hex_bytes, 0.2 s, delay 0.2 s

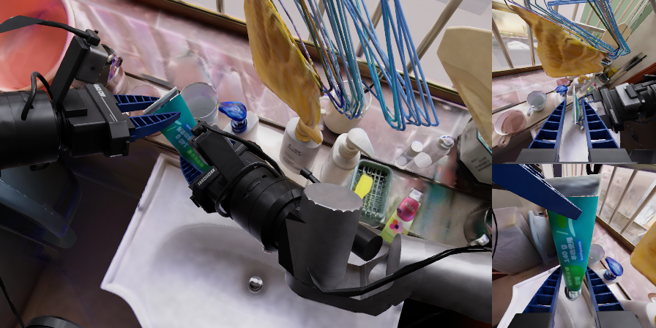R -80 626 242, -59 53 62, 71 -3 70, 41. L -115 533 267, 81 46 35, 54 -37 -76, 31. Camera 859, 0 94 33, 100 0 0

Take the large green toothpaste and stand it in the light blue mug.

800800800800800800FFF8058037FE800800800AFE
